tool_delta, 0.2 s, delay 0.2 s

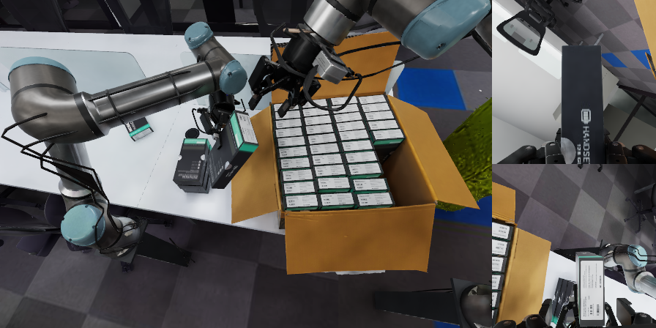R 9 376 344, -54 82 -17, -81 -57 -17, 74. L -100 501 341, 14 9 -99, 81 57 16, 41. Camera 879, -8 87 49, 100 10 0

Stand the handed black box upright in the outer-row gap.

R498511527500500501501 L500500500500500500460
